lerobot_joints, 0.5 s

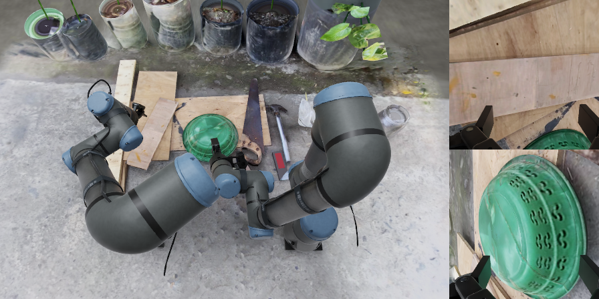R joints 4 -95 -152 -14 41 165, 308 48 84, 75 17 -64, -62 -15 -77, 88. L joints -50 -68 -142 -48 74 -36, 384 354 141, 33 -9 -94, 90 -26 34, 87. Camera -196 4 1071, 46 0 -89, 2 -100 1
{"right_j1.pos": 4.2, "right_j2.pos": -94.7, "right_j3.pos": -151.5, "right_j4.pos": -13.5, "right_j5.pos": 40.5, "right_j6.pos": 165.5, "right_grip.pos": 100, "left_j1.pos": -49.9, "left_j2.pos": -67.8, "left_j3.pos": -142.2, "left_j4.pos": -48.5, "left_j5.pos": 73.8, "left_j6.pos": -36.0, "left_grip.pos": 100}

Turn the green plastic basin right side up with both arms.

{"right_j1.pos": 3.8, "right_j2.pos": -102.5, "right_j3.pos": -152.3, "right_j4.pos": -4.6, "right_j5.pos": 40.6, "right_j6.pos": 164.9, "right_grip.pos": 100, "left_j1.pos": -51.2, "left_j2.pos": -66.7, "left_j3.pos": -143.6, "left_j4.pos": -44.2, "left_j5.pos": 73.5, "left_j6.pos": -30.0, "left_grip.pos": 99}
